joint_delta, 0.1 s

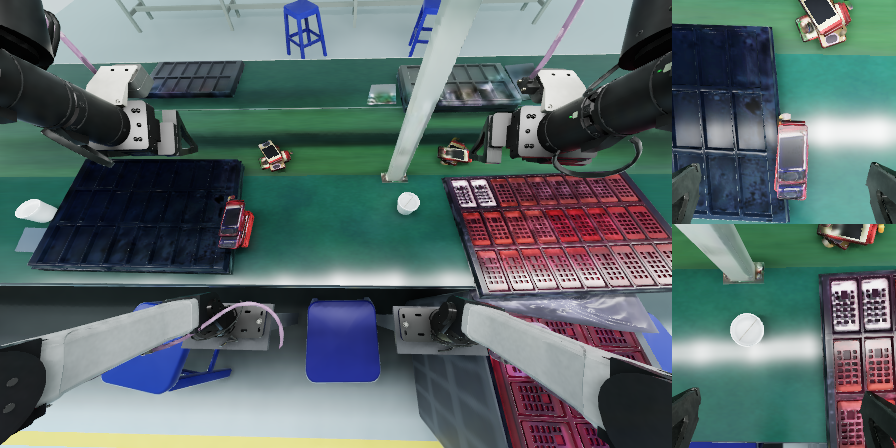R joints -12 74 86 -76 -6 -9, 280 -301 294, 45 1 -89, -2 -100 -2, 90. L joints 9 75 88 -75 2 7, 290 301 301, 46 3 -89, 4 -100 -2, 90. Camera 22 -20 558, 41 3 -91, 2 -100 -2

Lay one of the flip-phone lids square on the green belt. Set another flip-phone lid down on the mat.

R507535472592527550500 L456529465579455412500
